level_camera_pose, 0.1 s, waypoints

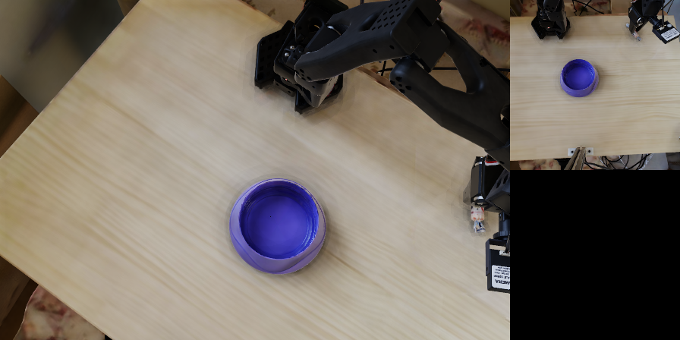R 234 574 135, 2 100 1, 99 -1 -16, 12. Camera 593, 0 96 28, 100 0 0
R559643284502600501599499484012

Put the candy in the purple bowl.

R557638283502600500599498483000
